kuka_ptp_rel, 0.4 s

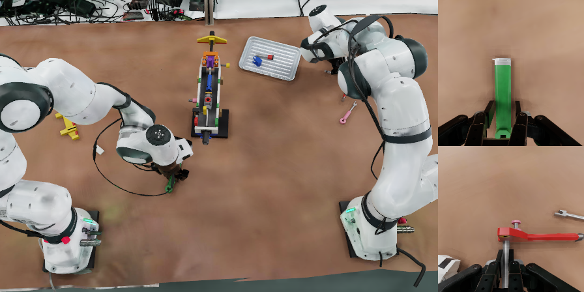R joints 24 49 -22 -91 -14 118 131, 619 -566 29, -23 -52 -82, -91 42 -1, 12. L joints -10 20 -45 -152 47 161 -79, 177 171 17, 0 -1 -100, -31 -95 1, 35. Camera -271 20 1221, 43 -2 -90, -4 -100 0

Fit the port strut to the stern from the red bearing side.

R: PTP_REL {A1 4.75, A2 -11.39, A3 0.20, A4 -12.12, A5 -7.59, A6 4.71, A7 0.62}
R: GRIP(0.0)
L: PTP_REL {A1 22.08, A2 -8.62, A3 -22.58, A4 1.35, A5 -23.18, A6 -9.28, A7 18.19}
L: GRIP(35.7)
